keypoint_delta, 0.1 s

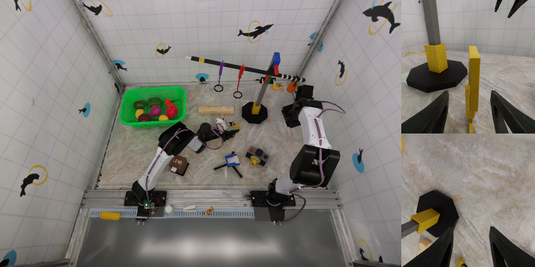R 397 778 521, 11 91 41, 28 36 -89, 36. L 157 881 541, 95 -2 31, 31 1 -95, 42. Camera 945, -3 87 50, 100 4 0

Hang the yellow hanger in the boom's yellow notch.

R500500500501502496499498504 L512506500500503506497504505
